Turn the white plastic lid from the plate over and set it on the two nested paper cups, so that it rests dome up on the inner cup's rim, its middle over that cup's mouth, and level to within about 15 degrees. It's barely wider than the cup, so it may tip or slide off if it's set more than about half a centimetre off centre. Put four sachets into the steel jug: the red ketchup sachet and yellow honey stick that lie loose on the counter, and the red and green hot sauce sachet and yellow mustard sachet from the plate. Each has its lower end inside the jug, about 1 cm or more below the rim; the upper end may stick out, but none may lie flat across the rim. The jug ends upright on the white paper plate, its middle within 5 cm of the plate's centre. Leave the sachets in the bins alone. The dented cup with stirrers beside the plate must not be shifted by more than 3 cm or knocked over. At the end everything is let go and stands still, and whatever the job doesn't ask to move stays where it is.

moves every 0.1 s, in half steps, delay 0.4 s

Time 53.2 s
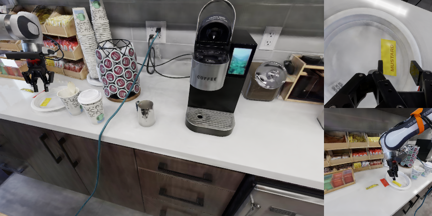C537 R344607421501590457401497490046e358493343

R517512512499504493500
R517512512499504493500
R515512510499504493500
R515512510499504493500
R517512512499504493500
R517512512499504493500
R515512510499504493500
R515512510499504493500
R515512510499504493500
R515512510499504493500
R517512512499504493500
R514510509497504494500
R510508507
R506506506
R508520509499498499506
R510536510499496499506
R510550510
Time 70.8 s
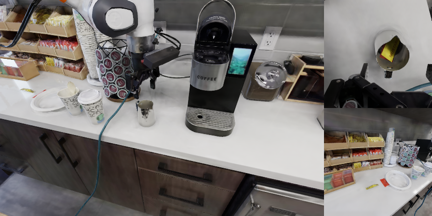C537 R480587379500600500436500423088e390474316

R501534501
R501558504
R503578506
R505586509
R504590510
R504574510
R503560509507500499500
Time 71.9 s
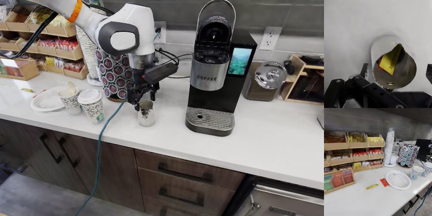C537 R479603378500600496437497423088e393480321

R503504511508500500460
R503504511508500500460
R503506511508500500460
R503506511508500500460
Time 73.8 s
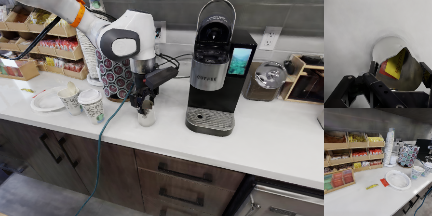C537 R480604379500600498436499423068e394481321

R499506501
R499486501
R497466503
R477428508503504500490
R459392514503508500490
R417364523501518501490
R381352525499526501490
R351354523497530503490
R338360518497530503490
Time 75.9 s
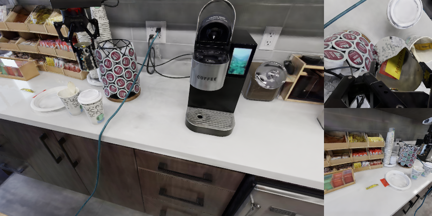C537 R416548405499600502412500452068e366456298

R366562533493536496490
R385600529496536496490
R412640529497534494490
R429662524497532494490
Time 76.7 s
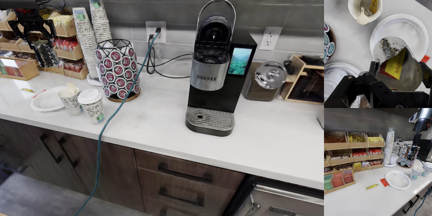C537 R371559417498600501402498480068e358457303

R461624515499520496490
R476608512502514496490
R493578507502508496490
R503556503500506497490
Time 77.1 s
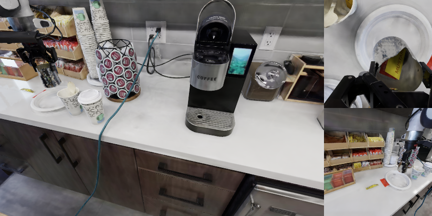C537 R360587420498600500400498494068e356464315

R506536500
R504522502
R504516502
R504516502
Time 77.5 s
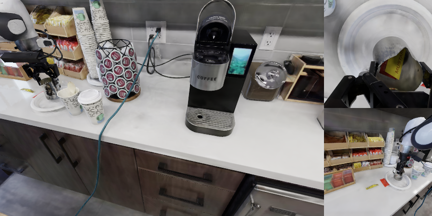C537 R357600421499600500400499498068e355468322

R504512502
R503512500
R503512500
R503512500
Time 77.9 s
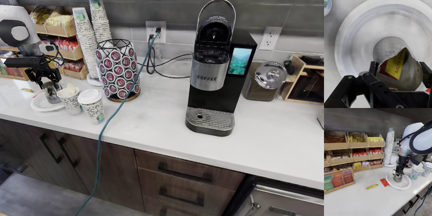C537 R357603421499600500400499498068e355470324

R503512500
R503512500
R503512500
R503512500
R504512499
R504512499
R504512499500500497520
R504512499500500497520
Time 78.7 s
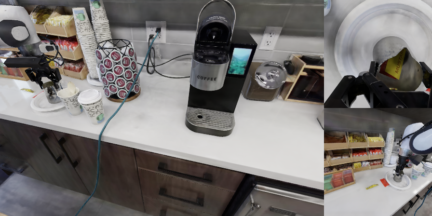C537 R357603421499600500400499499068e355470324

R504512499500500497520
R503508497500500497513
R503498497
R503492497
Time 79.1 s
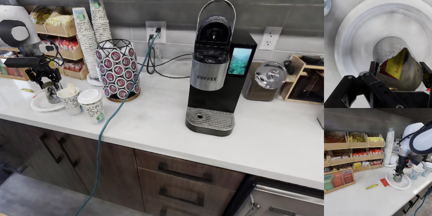C537 R357604422499600500400499500080e355470325

R503490497
R502490496
R502490496
R502490496
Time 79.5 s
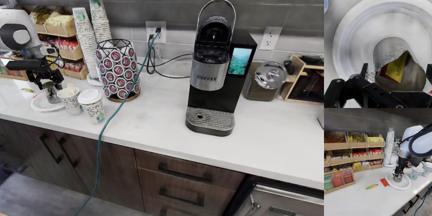C537 R357606422499600500400499500088e355471326

R502490496
R503490494
R503468494
R504448496
R502416496
R502390493
R472390505493508501460
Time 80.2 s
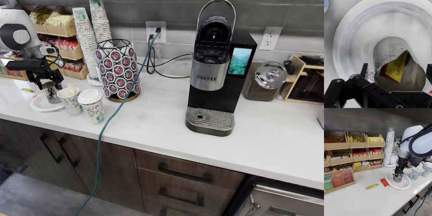C537 R357605422500600501400500500088e355470324

R444402517489516503460
R401448541483526502460
R368492562480534502460
R371552567480532502460
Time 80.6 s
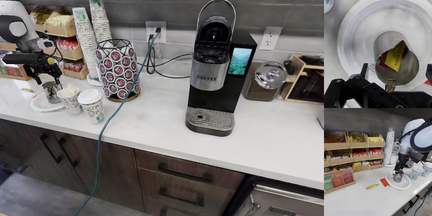C537 R357595424500600502400500501085e354469322

R386600569482530504460
R422622557484522504460
R448622547487518504467
R467590534490514504477
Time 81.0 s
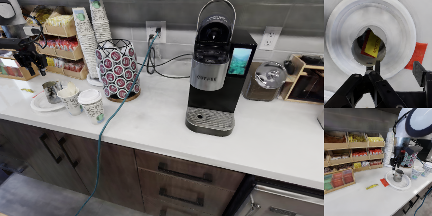C537 R341588429499600496401500515044e350471325

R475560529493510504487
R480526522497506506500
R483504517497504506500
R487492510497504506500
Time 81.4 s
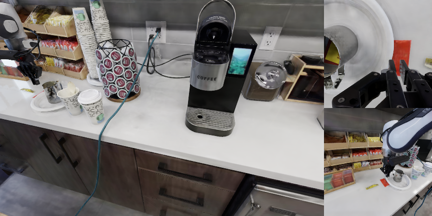C537 R331607435499599490403502525003e346483336

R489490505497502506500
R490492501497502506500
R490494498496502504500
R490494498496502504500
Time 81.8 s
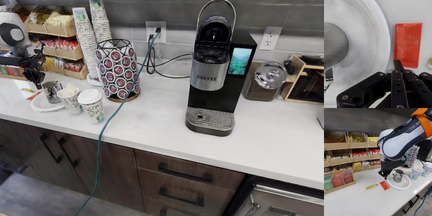C537 R330611438499599490404502527000e345488339

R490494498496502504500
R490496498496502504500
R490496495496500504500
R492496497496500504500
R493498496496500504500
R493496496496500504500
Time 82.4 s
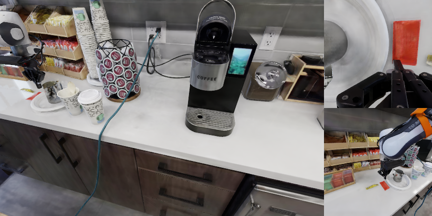C537 R330610438499600490404501527000e345488339

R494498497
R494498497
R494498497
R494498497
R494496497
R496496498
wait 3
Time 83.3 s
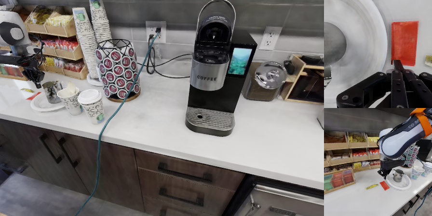C537 R329610438498599489404501528000e345488340

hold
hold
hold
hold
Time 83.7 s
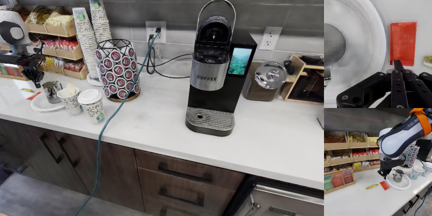C537 R329610438497599489404501528000e345488340

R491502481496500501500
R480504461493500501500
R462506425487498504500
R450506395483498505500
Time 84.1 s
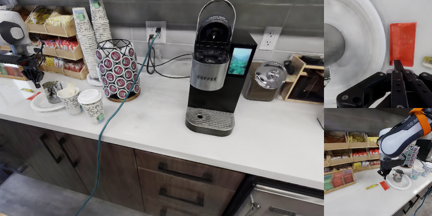C537 R329610438497599488404500527000e345488340

R453514390484498504500
R462518396486498502500
R481520425492500500500
R496524449
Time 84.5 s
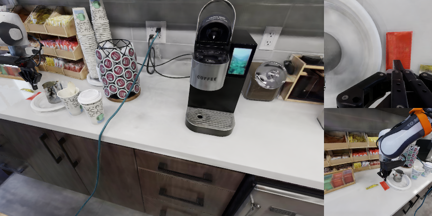C537 R324612432494598482403499526000e344488339

R504518469
R506516483
R505516490
R504518493506502497500
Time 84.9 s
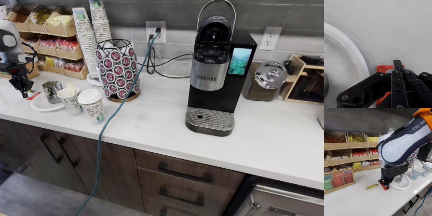C537 R318617421493597475403499524000e344487339

R503520494506502497500
R503522494
R503518494
R503514494
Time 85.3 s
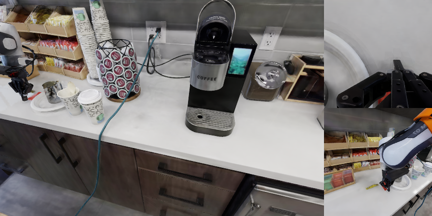C537 R318619419493596475403500525000e344487339

R507514507
R509514519
R512514533
R516514543
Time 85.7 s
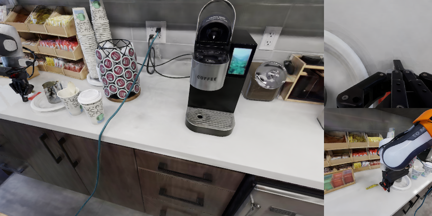C537 R318620420493597475403499525000e344488339

R519514549
R520514550
R520516547
R519516543
R515516530
R512516519
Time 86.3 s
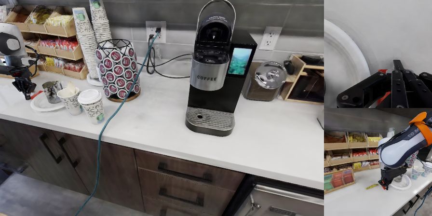C537 R320619426492597476403498526000e344491341

R511496509
R510474502
R518454525500498494540
R523436547500498494540
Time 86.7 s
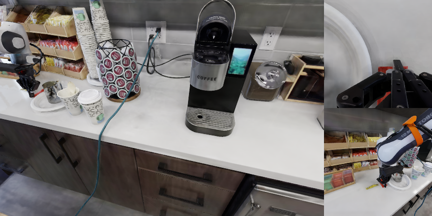C537 R321619430492597476403498526000e344494343

R531444576502498496540
R534466594502500496540
R532490589502500496540
R528510576500500494537
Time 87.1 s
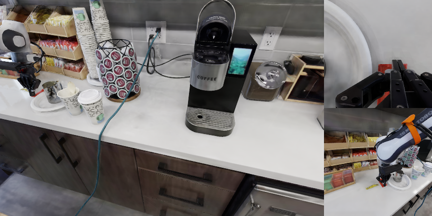C537 R322614434492597476403498526018e345496344

R518516551500498494527
R509512533500498494518
R505504520503498494508
R504496513503498494500
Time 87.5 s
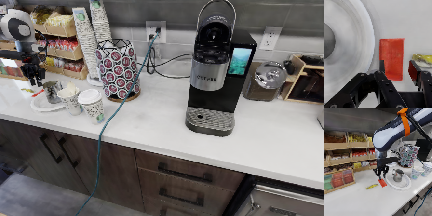C537 R326610444491597476404498526056e346503347

R505492509502498493500
R506490506502498493500
R506492503500498494500
R506494503
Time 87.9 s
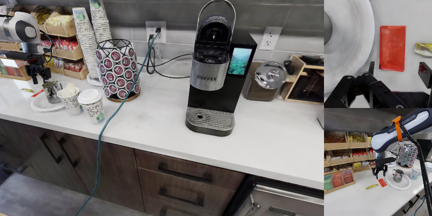C537 R326612447491597476403498526070e346509349

R504496502
R506496503503498494500
R504496502503498494500
R506494503503500494500
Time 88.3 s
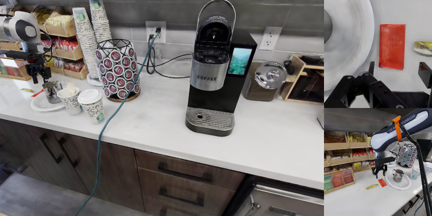C537 R326612447491597476403498526070e346509350

R506494503503500494500
R506494503503500494500
R506494503503500494500
R506494503503500494500
R504494502
R501494501
R500494500
R500494500
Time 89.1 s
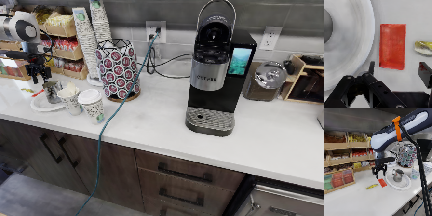C537 R326612447492597476403498525070e346510350

R501494499
R501494499
R503494497
R503494497
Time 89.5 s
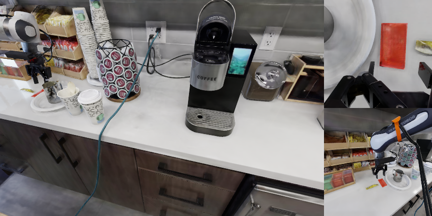C537 R326612448493597476403499525070e346510350

R503494497
R497512497500504497500
R494528497500506497500
R494542497499506499500
R497554497
R499550499
R499542501
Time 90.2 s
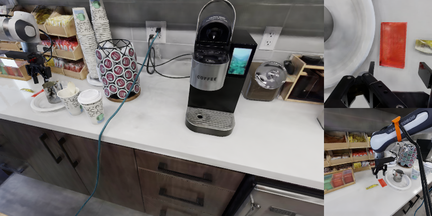C537 R326612448493597477403499526070e346510350

R498532504
R500526506
R498524507
R498524507
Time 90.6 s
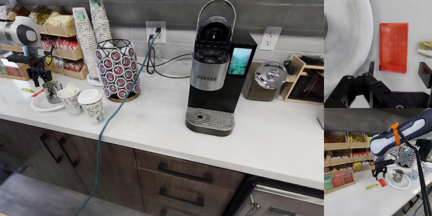C537 R326618447493597476404500527070e346512350

R498526507
R498526507
R498522507
R498520507
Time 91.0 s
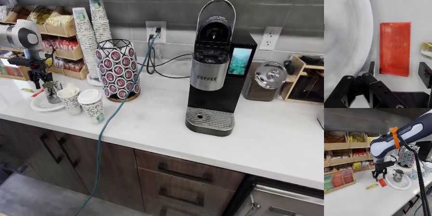C537 R326620447493597476404500527070e345513351

R498520507503502500460
R498520507503502500460
R500520506501502499460
R501520501500502500460e500514503
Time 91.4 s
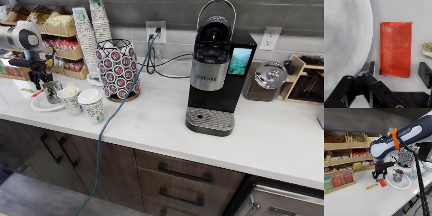C537 R326621447493597476404500527068e345514351

R506522500499502499460
R506522500499502499460
R506522500499502499460
R506522500
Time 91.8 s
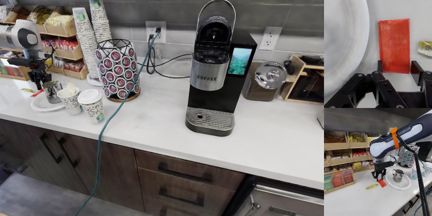C537 R325620448493597477404499527047e345514351

R506522500
R504522499
R504522499
R504522499
R504522499
R506522500
R506522500
R504522499
R504522499
R504522499
R506522500
R503502500
R503482500
R506440494503506492490
R509398489506512486490
R528370471518526467490
R547358447527538450490
R566362421535546442490
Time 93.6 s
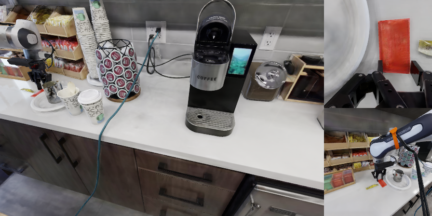C537 R325618449494597478404501529047e344510349

R573372397541550439490
R584386379547550442490
R591404367549550448490
R590418365554548452490
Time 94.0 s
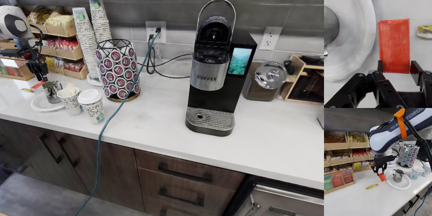C537 R331601451513599491412516544047e340497343

R585422372561544456490
R572434387560538462490
R558448401560534468490
R540470420554526476490
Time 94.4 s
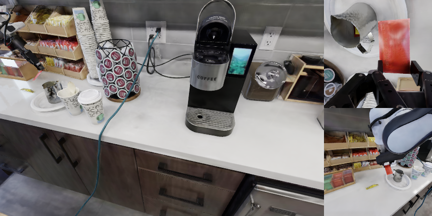C537 R345583441546588510435527571047e333477327

R530486439547520480490
R520500454534516487490
R512504466526512489490
R508500476514508495490
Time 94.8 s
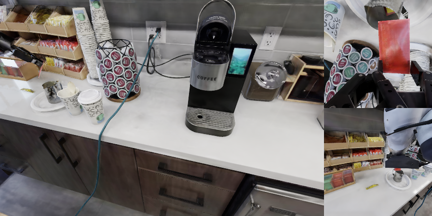C537 R356573428569567526456511589047e332466313

R506496483507504496490
R505494487
R505494487
R502494487
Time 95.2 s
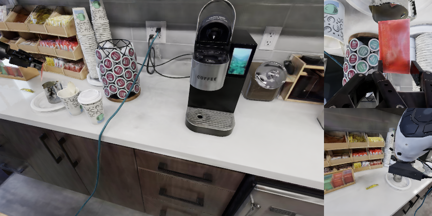C537 R358574425574560531461500592047e331465311

R502496487
R502496487
R502496487
R502496487
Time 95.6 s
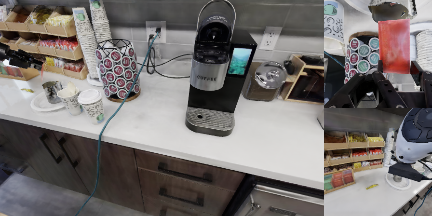C537 R358574425574559532462499592047e330465310

R502496487
R500496489
R500496492
R502496493
R502496496
R502496496
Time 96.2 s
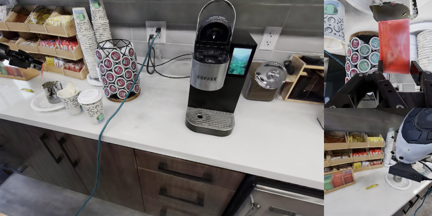C537 R358574424575558531462500592046e330465310

hold
hold
hold
hold
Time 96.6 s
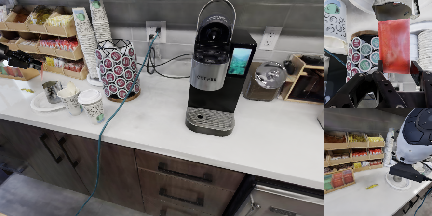C537 R358574424575558531462500592046e331465310

R508504506
R519510512
R526516516
R528522521
R519528520
R511534520
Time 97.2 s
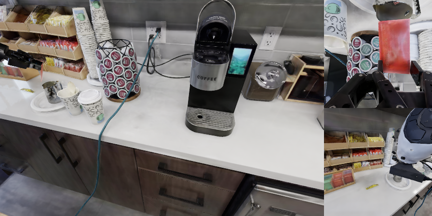C537 R359574423575558531462500593046e331464310

R505530520
R501526518
R501522518
R499518520
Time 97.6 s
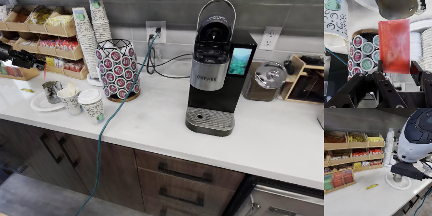C537 R363574424575558530463500593046e331464310

R499516520
R499516520
R499516520
R499516520
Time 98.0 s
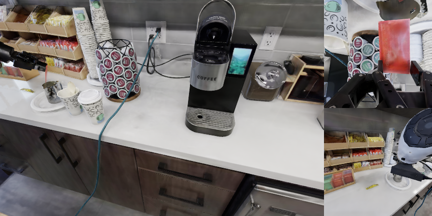C537 R363576424576558530463501593046e331465311

R501514518
R501510516
R500504511
R498500507
R496498504
R497498503
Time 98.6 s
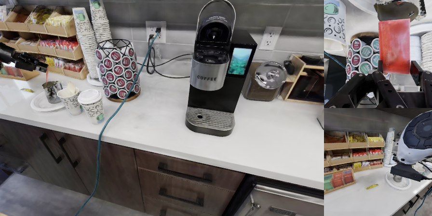C537 R363578425575559531462500592046e330466312

R497498503
hold
hold
hold
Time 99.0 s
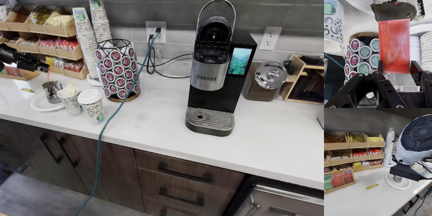C537 R363578426575559531462500592046e330467313

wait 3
R497510500
R497522500
R497534500
R500540500
R497552500
R496560498
R493556498
R493550498
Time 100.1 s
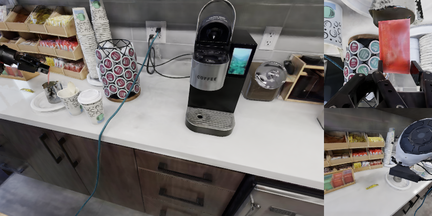C537 R363581426575559531462500592046e329468315

R496530501
R497514503
R500502503
hold
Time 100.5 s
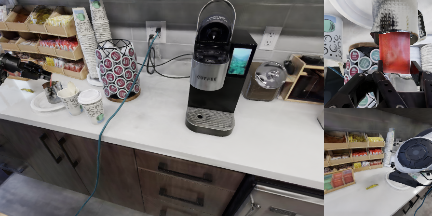C537 R362591425575559531462500592046e326472318

hold
hold
hold
R500498500500500500518
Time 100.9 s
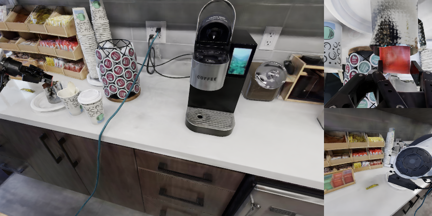C537 R361592426575559531462500592046e324473319

R500498500500500500518
R500498500500500500518
R500498500500500500511
hold
hold
